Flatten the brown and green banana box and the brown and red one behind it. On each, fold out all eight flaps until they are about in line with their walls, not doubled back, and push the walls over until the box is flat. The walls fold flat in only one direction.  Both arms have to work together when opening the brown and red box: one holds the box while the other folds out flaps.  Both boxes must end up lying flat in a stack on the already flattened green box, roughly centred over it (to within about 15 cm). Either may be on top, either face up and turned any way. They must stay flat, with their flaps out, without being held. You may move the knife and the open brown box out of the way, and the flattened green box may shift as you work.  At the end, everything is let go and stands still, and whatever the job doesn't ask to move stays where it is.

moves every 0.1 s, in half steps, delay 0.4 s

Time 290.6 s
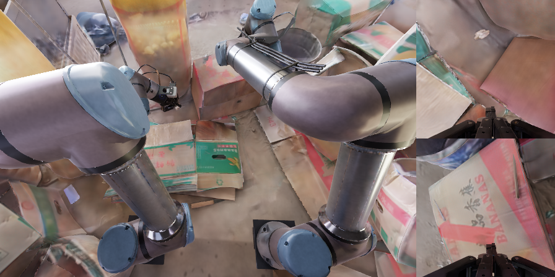C565 R536656432491593536494536407000 L461685382550584519550453573000

L513512515
L512512514
L511510512
L509510511500502497500
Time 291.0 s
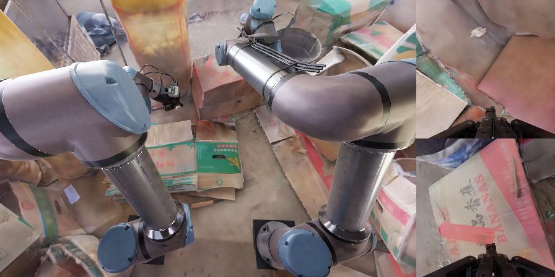C565 R536656432491593536494536407000 L463686384552583519549452573000

L511508509
L509508508
L508508506
L508506506
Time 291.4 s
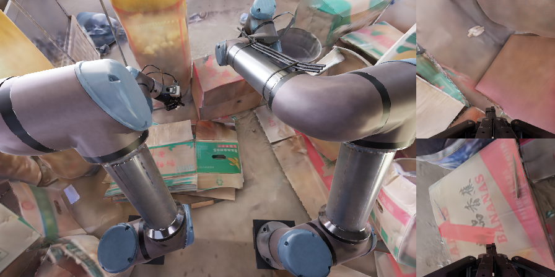C565 R536656432491593536494536407000 L464687386552583519549452573000

L507506508
L507506508
L505506506
L505506506
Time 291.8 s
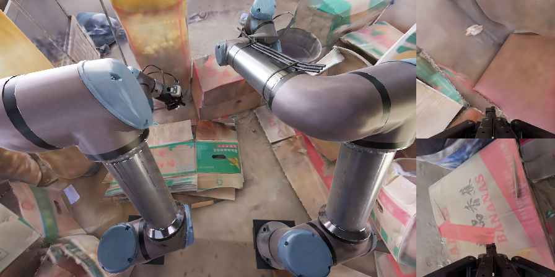C565 R536656432491593536494536407000 L465688386553582519549452572000

L507506505500500497500
L507506505
L507506505
L505506506
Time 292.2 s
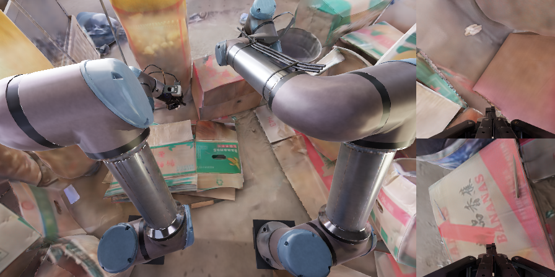C565 R536656432491593536494536407000 L466689387553582519549452572000

L505506506
L504504505
L504504505
L504504502
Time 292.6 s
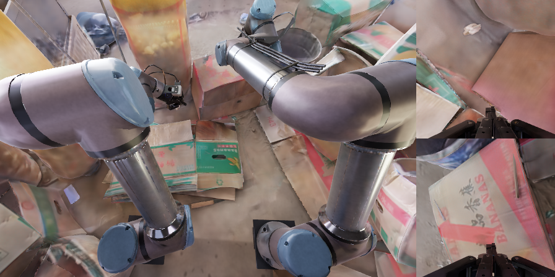C565 R536656432491593536494536407000 L466689388554582519549451572000

L503502500
hold
hold
hold
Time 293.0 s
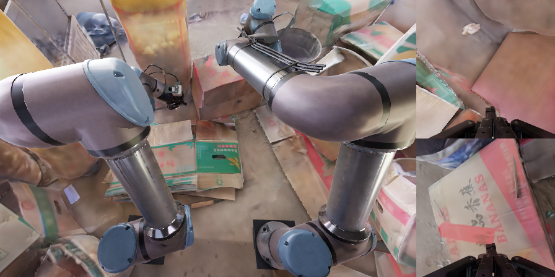C565 R536656432491593536494536407000 L467690388554582519549451572000

R500512500
R502522499
R503530500
R503536500
R503536500
R503534500
R504532502
R503530503
R503526503
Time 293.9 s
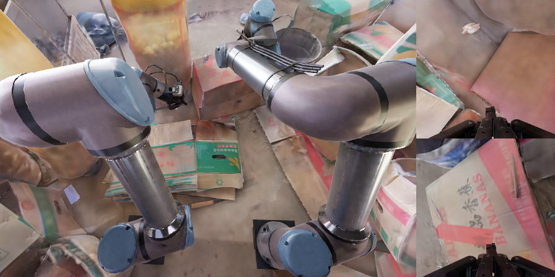C565 R536659432491593536494536407000 L467690388554582519549451572000

R501524502
R503522500
R503520500
R503518500
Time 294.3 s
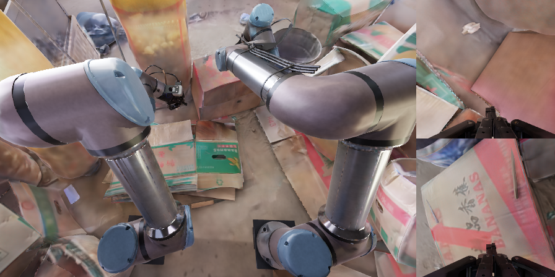C565 R537662432491593536494536407000 L467690388554582519549451572000

R503516500
R501516502
R501514502
R501514502
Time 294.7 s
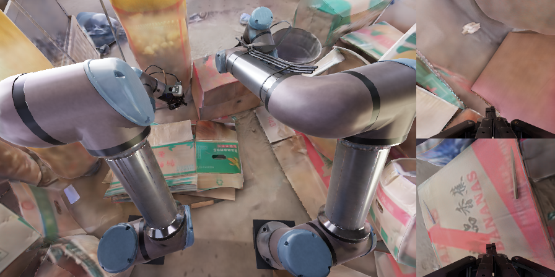C565 R537664432491593536494536407000 L467690388554582519549451572000

R500514500
R502512499
R502512499
R500512500
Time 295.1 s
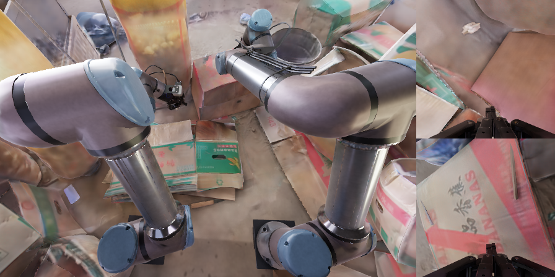C565 R537666432491593536494536407000 L467690388554582519549451572000

R501512502
R501512502
R501512502
R501512502
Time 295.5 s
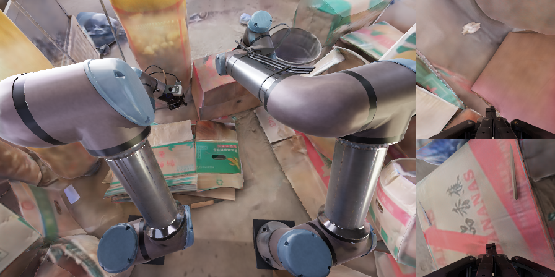C565 R537667432491593536494536407000 L467690388554582519549451572000

R500512500
R502510499
R502508499
R502506499
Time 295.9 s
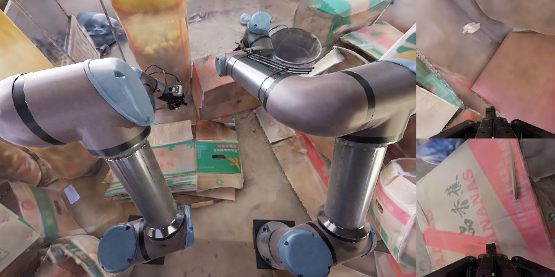C565 R537668432491593536494536407000 L467690388554582519549451572000

R501504502
R501504502
hold
hold
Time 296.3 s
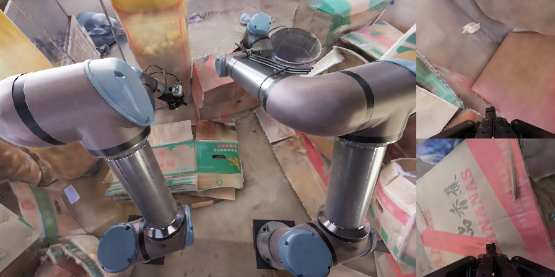C565 R537669432491593536494536407000 L467690388554582519549451572000

hold
R501504502
R500506500
R500506500
R500506500
R502506499
R502506499
R502506499
R502506499
R502506499
R502506499
R502506499
R500506497
R500506497
R500506497
R500506497
R502506499
R500506497 L507508508
R500506497 L512518514
R500506497 L519526518
R500506497 L524534521
R502506499 L527536522
R500506497 L528536523
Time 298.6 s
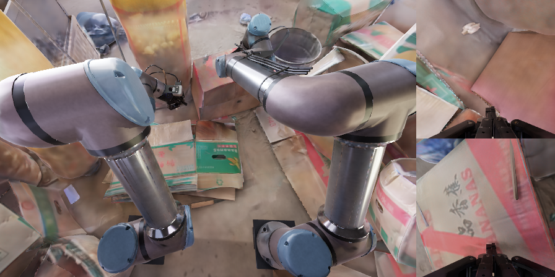C565 R537669432490593537494536407000 L467690389554582519549451572000

R502506499 L528538523
R500506497 L528538523
R500506497 L528538523
R500506497 L528538523
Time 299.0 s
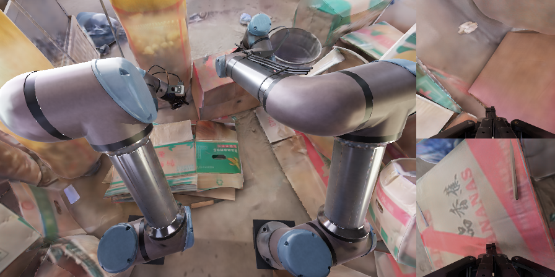C565 R537669432490593537494536407000 L470693391554582519549451572000

R500506497 L528540520
R500506497 L527540516
R502506499 L529542512
R500506497 L524536509
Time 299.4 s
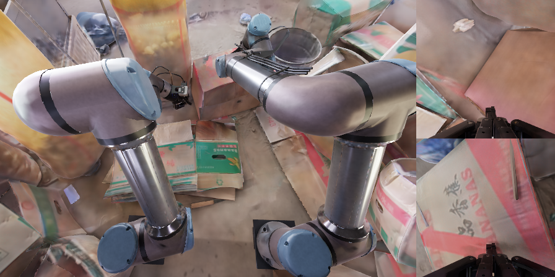C565 R537669432490593537494536407000 L473697394554582519549451572000

R500506497 L525538507
R500506497 L525538507
R500506497 L527542506
R500506497 L524536506
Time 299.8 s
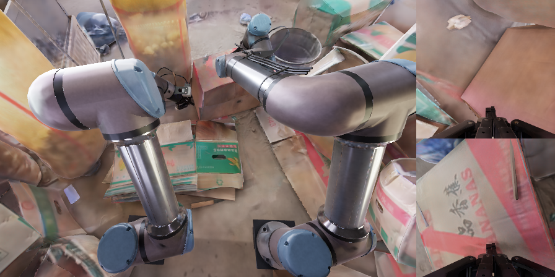C565 R537669432490593537494536407000 L476702397554582519549451572000

R500506497 L522526492
R502506499 L518516479
R502506499 L518508466
R500506497 L514506467
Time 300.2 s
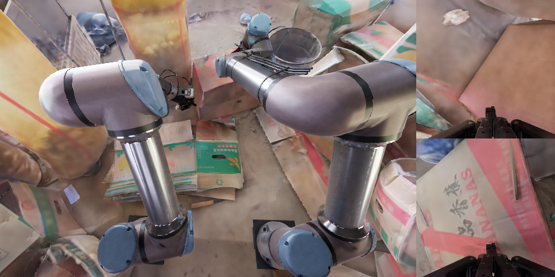C565 R537669432490593537494536407000 L479706398554582519549451572000

R500506497 L514500464
R500506497 L515498463
R500506497 L518498457
R500506497 L520498456
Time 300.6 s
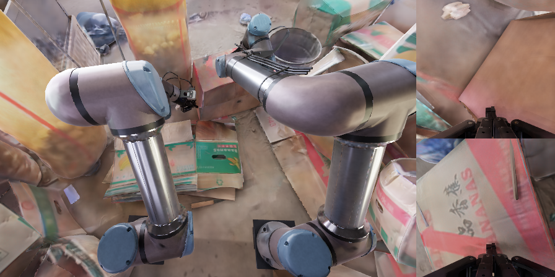C565 R537669432490593537494536407000 L481708395554582519549451572000

R502506499 L520500453
R502506499 L520500459
R500494494 L521504463
R502482490 L523506469
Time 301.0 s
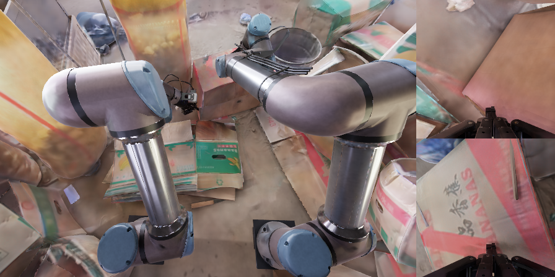C565 R537669432490593537494536407000 L482707391554582519549451572000

R502472487 L524508473
R502460485 L526510475
R502450485 L527512476
R502446485 L527512476
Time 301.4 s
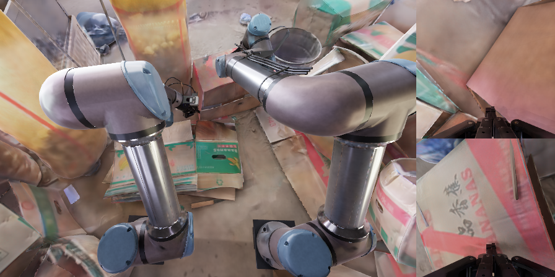C565 R537669432490593536494536407000 L485707387554582519549451572000

R502446485 L529514475
R501450486 L527514476
R504456480500504503500 L514502480497500500540
R509462476497506505500 L503488482497500500540
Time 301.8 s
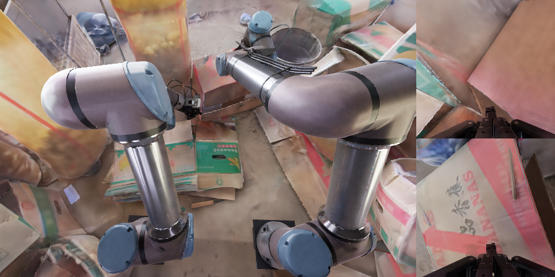C565 R537665430491593536494535407000 L488708384554582519549451572000

R512466471497510508500 L492476485497500500540
R514470467495512510500 L487464488498500501540
R518470466495514510500 L481460490498500501535
R517472464495514510500 L481458490498500501520
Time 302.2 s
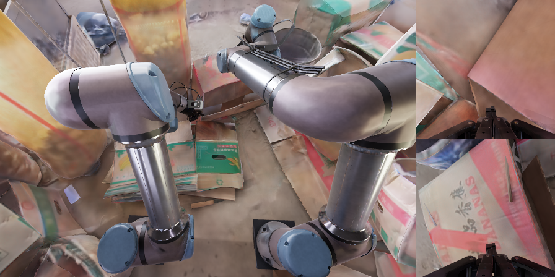C565 R538660428491593536493535407000 L490709382554582519549451572000

R518474466495514510500 L481460490498498501510
R518476463495514510500 L489466488495496504510
R520476462495516510500 L499472487493494504500
R521478460495516510500 L508476485490492506500
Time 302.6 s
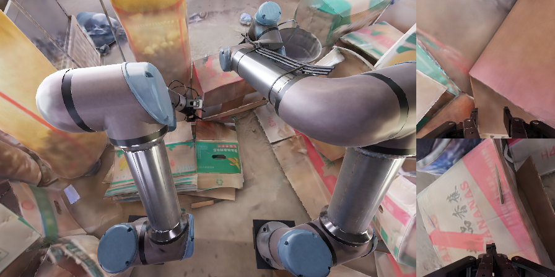C565 R539657425489593534488533406000 L488705381554582519549451572041

R523478459495516510500 L514478483488490508500
R523478459495516510500 L518480481487490509500
R523478456495516510500 L520480483488490511500
R521480460495516510500 L518482484489490509500
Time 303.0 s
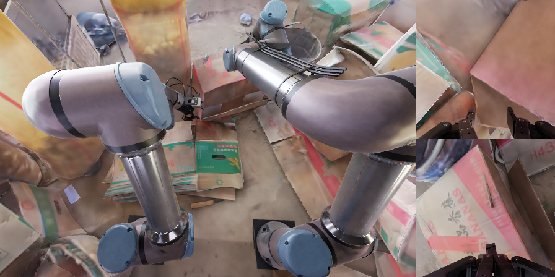C565 R542655420487594533481530407000 L487700380553583518548453574050

R521480460495516510500 L519484489491490508500
R521482460495516510500 L522488492492488507500
R523480459495516510500 L524490495492488507500
R521480457494516511500 L527490498494486505500
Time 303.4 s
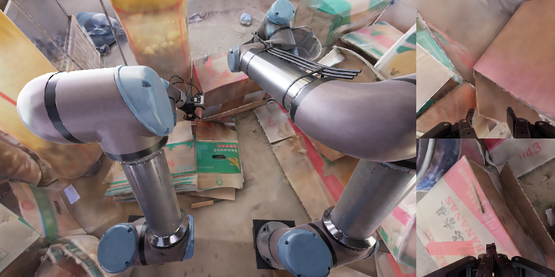C565 R544653416486594532473527408000 L489698378549586516547459578050

R523480456494516511500 L526492499494486505500
R523480456494516511500 L527492500494486505500
R521482460495514510500 L524492500495486504500
R521482460495514510500 L523494502497486505500
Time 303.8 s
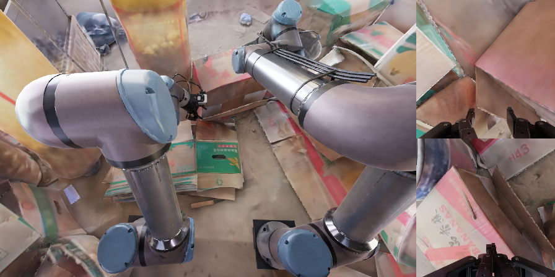C565 R547652411484594531466524409000 L492696377546588516544463582050

R521482460495514510500 L521494503498484504500
R523480459495516510500 L520496504501482504500
R521480457495516510500 L520496504503482503500
R523480456494516511500 L520498504503482503500
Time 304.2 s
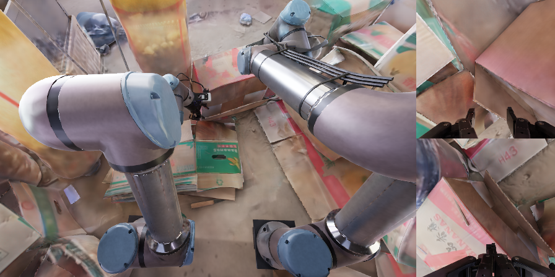C565 R550650406482594529460520411000 L494696377543589516540465585050

R523480456494516511500 L520498504501482502500
R521482460495516510500 L518500503501484502500
R521482460495516510500 L518500503501482502500
R521482460495516510500 L520502504501482502500
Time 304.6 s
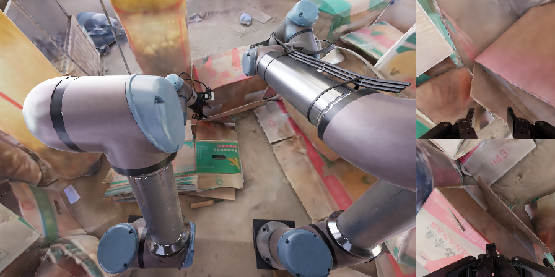C565 R552648401480594529453516413000 L497695378540589520534465588050

R523480459495516510500 L520504504500482503500
R523480456495516510500 L521504506500482503500
R523480456494516511500 L521504506500482503500
R523480456494516511500 L522504507501482502500
